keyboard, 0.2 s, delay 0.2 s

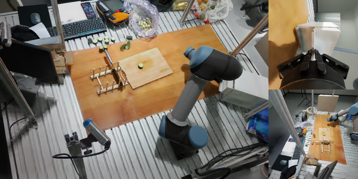R 786 1249 744, 78 23 -58, 24 -97 -6, 12. Camera 1348, 14 88 44, 99 -16 0

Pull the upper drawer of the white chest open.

> a11 w3 x12
